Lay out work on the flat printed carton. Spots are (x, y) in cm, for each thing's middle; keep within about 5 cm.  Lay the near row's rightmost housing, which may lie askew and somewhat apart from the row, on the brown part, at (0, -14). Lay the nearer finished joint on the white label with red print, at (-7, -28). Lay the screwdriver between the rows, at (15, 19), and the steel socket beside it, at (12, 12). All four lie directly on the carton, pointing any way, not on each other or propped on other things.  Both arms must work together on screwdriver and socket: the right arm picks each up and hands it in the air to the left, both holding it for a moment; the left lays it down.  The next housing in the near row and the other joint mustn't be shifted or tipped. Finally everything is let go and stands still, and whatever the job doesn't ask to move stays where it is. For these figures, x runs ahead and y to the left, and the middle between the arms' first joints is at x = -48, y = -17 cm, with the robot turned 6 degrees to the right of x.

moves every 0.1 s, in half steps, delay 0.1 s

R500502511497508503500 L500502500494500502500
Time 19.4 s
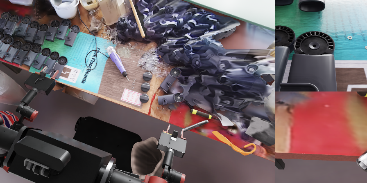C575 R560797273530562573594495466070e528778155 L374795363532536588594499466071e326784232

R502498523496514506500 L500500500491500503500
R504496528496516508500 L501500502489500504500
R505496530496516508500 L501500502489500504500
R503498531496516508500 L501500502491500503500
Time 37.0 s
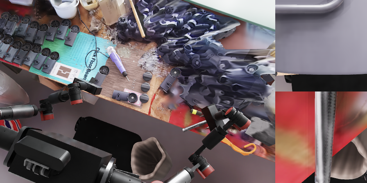C575 R603802283492600497535500406070e577761233 L442803336513595527591499458053e379776304

L545490477506504500490e526486497
L516496492e510494498
hold
hold
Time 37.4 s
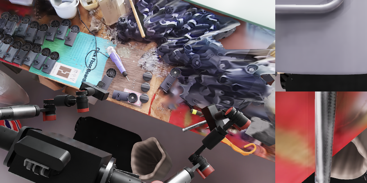C575 R603802283492600497535500406070e577761233 L451801332514594531590501456053e385773303

hold
hold
R504510501500498500472 L500510500
R509522501500498500472 L500520500
R510526503500500500482 L500524500
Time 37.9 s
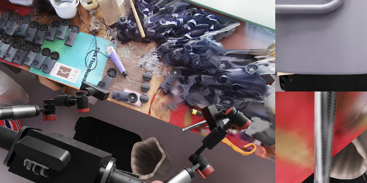C575 R603803283491600497536500407054e577762233 L451802332515594531590501456053e385774303

R509526501500500500493 L498524501e499520467
R509524501 L498522501e502522459
R510524503 L501524496
R510526503 L501524497
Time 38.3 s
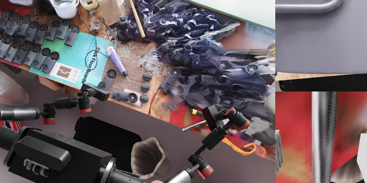C575 R605808284491600497536500407043e577763232 L451807332514594531590501456053e384777298

R507520502 L500518500
R504520501 L498516501e502512471
R502526499 L500518500e504514464
R500528500 L499520498
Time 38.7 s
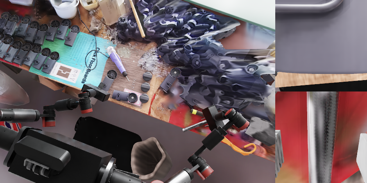C575 R607813284491600497536500407042e577763232 L451811332514594531590501456053e383779295

R498526501 L499520498
R500526500 L499524498
R500528500 L500526500e498512471
R500520500 L500520500e503510467
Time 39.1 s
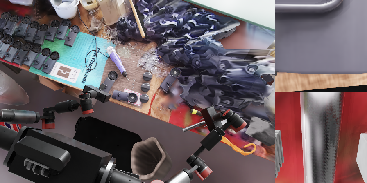C575 R607819284492600497536500407042e576765231 L451816332514594531590501456053e382781292

R500514500 L501514497
R500506500497500499460 L500506500499500498518
R499502498497500499460 L500500500499500498518
R498500501500500500468 L499502498500500500514
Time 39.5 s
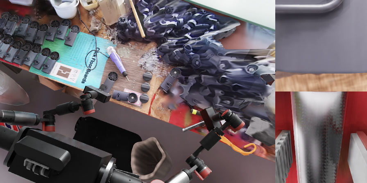C575 R607822283492600496536499407027e575766230 L451818332515594531590500457062e382782288

R500500500500500500479
R500500500500500500479
R500500500500500500479
hold
R498480501 L500478500
R498460501 L500458500
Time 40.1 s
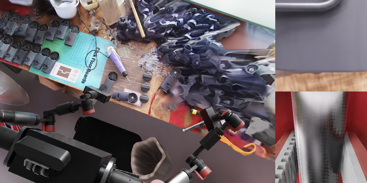C575 R607822283492600495536499407022e575766230 L451818332515594531590500457070e382782288

R470442517509506501490 L503430503505506502500
R443430536517512500490 L506406506510512505500e546468509
R426438544521512499490 L512416510517520507500e538472510
R420442548523512500490 L517434511520526510500
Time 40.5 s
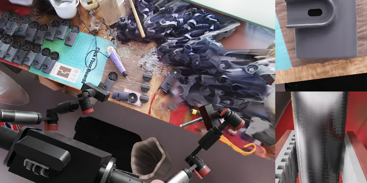C575 R599808289493600505530507405022e573767232 L452802332515593535587505450070e389777290

R417444547522512501490 L516442514523528511495
R418442549523514500490 L516440514522528509495
R417444547523514500490 L516440514522528509495
R417444547522512501490 L516442514523528511500e516480514
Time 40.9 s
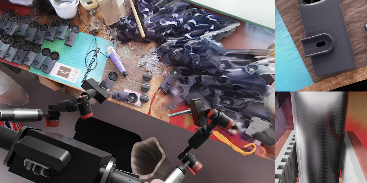C575 R581796300494597523520524405022e564771236 L456789335517587547573521435066e393772296

R418442549523512500490 L515442512523528511495e517482507
R420442548523514500490 L517442511522528509500
R418442549522514501490 L516442514522528509500
R416442550522512501490 L516440514523528511500
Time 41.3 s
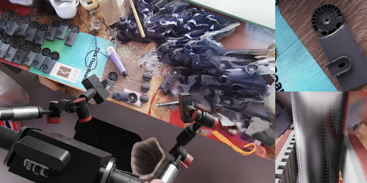C575 R563784309497592539509539408022e553773243 L459776338522579557555538426062e395768300

R416442550523512500490 L516440514523528511494e510482511
R418442549523514498490 L516440514522528509495e511486507
R417440547523514498490 L517442511520526510495
R419440546523514500490 L517442511522528509500
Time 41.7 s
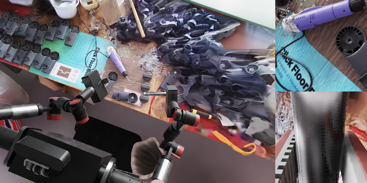C575 R547773318502585552501552414022e542773251 L461766340527572564537553424059e396764303

R416440550523512500490 L516440514522528509495
R418440549523512500490 L516440514523528511500e505482513
R417440547522514501490 L515440512523528511495e505488507
R417440547522514501490 L515442512520528510500
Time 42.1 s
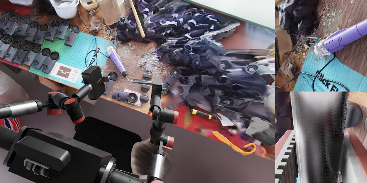C575 R530760329509575565493566425022e529770257 L465752343536563569515569429054e397759309

R417440547523512498490 L517442513522528509500
R419440546523514498490 L516442514522528509500
R419440546523514500490e423478511 L515440512522528509495e500484513
R419438546523514500490e419476506 L515440512522528509495e503486508
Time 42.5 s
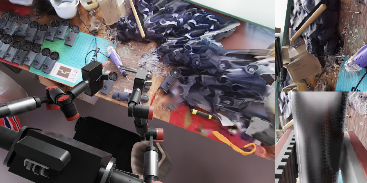C575 R510746341518561577484579441022e515765263 L469738346549554569492581442050e396753315

R436454534517510500490 L512458509515520505500
R459472521510504498490 L510472503510512503500
R483486511 L504486501505506502500
R496496501e486500497 Le507504489
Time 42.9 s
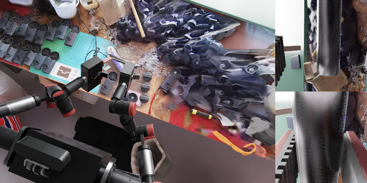C575 R499738347523553582482585451022e504761264 L472730347556549567481586452048e396751317

Re490502495 Le507508489
hold
hold
hold
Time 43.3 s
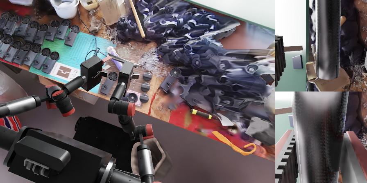C575 R499736348524552582482586452022e503761264 L472729347556549567481586453048e396751316

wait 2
L507506508500498500495
L516514514500498500495
L517516513
L517516513499498498500e506520476
Re482502492 L512510509e511520473
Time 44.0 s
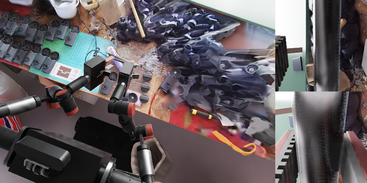C575 R499736348524552582482586452022e502761264 L475732350556549567482586453044e396752316

Re480502490 L512510509
L514512516
L515514518
L514512516e503510486
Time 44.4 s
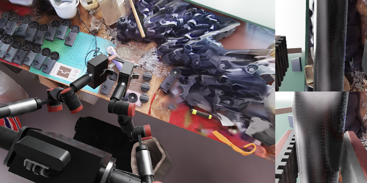C575 R498737348523552582482585451022e500761263 L478734352556548567483586453044e397755313

L509510514e507512483
L507506508
L503502503500500500460
L501502502500500500460
